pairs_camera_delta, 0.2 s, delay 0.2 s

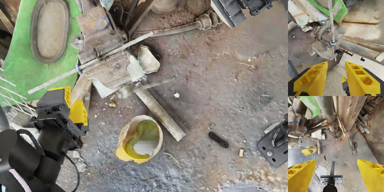R 179 -193 587, -9 -27 96, 77 -63 -10, 94. L -143 6 668, 18 -77 61, -37 -63 -68, 39. Camera 1275, -21 -11 -97

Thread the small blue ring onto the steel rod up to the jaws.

R: position x=+0 y=+0 z=+0 | L: position x=-1 y=-1 z=+2 rotation rx=-0.3 ry=+0.1 rz=-0.1 grip=+1
